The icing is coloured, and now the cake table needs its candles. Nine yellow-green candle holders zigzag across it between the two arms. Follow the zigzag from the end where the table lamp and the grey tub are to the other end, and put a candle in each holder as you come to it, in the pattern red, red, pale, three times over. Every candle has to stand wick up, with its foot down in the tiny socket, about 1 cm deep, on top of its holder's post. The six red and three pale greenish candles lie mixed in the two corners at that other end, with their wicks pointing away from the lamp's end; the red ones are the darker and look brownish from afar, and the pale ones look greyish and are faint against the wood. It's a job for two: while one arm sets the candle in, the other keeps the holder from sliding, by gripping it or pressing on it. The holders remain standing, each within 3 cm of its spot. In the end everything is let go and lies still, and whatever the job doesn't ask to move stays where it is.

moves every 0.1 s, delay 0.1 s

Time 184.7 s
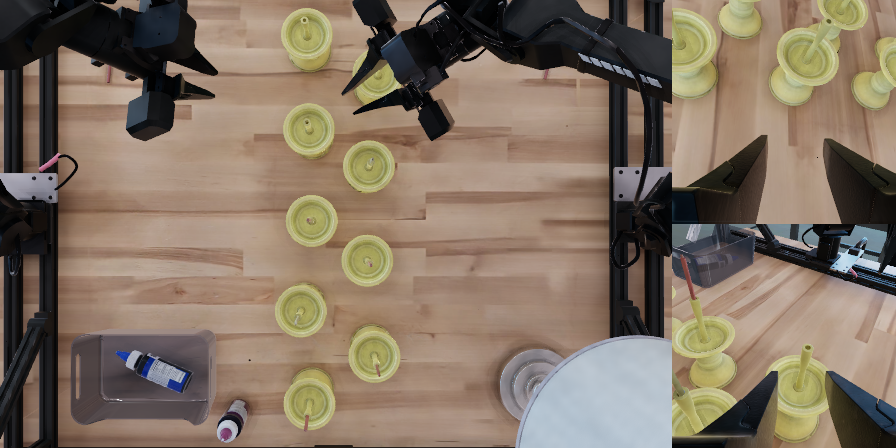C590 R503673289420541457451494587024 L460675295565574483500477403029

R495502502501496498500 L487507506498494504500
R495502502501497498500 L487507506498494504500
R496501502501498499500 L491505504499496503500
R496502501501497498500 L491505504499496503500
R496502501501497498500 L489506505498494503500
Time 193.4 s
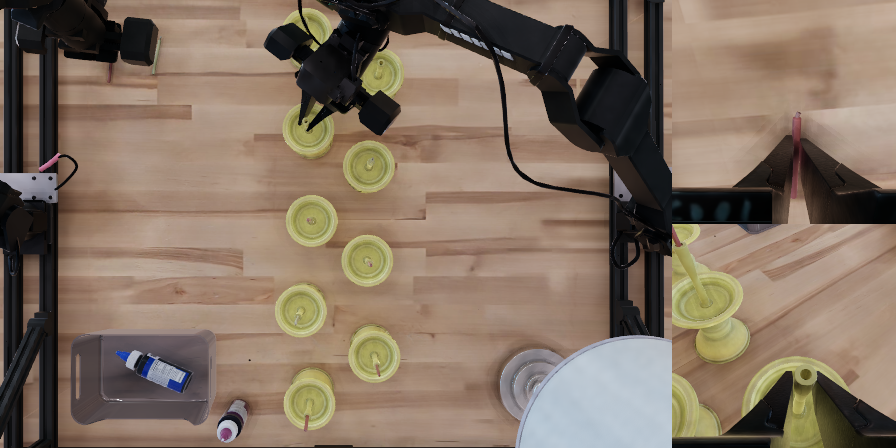C590 R488686284450560437422501563010 L412712314499600492599500489003

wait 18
L499501499
hold
hold
hold
hold
hold
L501495499
L502488498501501500499
L510481496505504497499
L518476493508506494499
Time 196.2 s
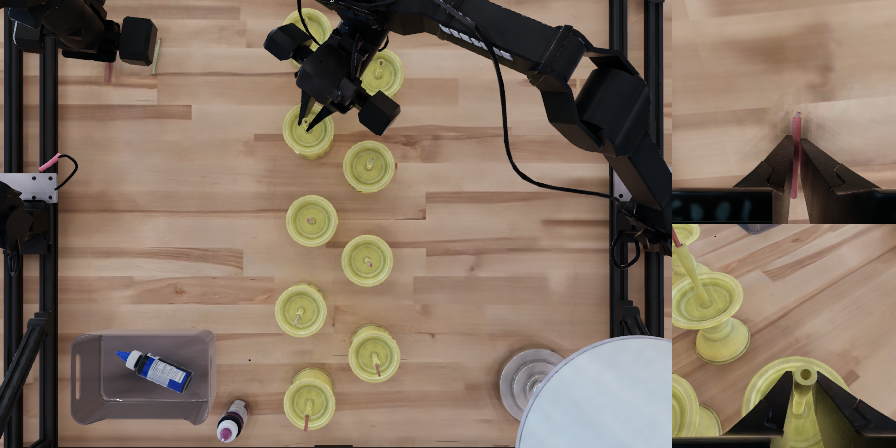C590 R488686284450560437422502563010 L412709314499600493599500488003

L526478489511508491499
L529482487512510490499
L520489492508507494499
L521489491508507494499
L526485489511509491499
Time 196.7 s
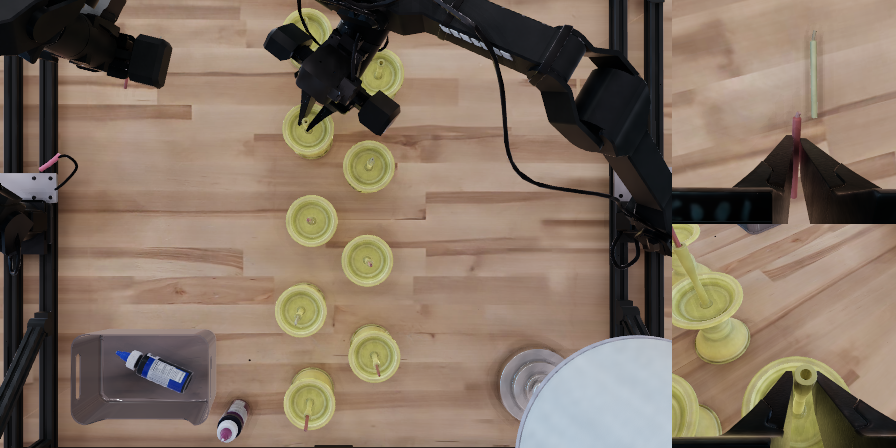C590 R488686284450560437422502563010 L423700309511599508596491474003

L521488491509507493498
L520488491509507493499
L526486488511509492499
L520489491508507493498
L520488491508507493499
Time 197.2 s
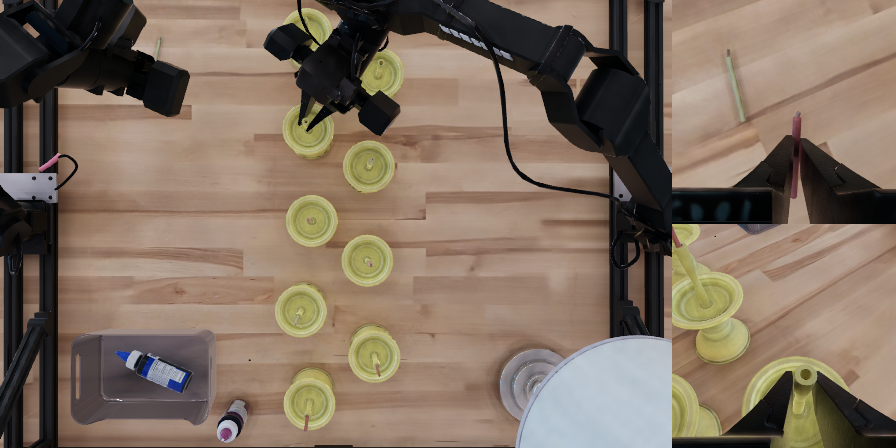C590 R488686284450560437422502563010 L436694304526594522590485458003

L525485489511508492499
L521489490509507494498
L520489491509507493499
L525485488511509491499
L520488491508507493498
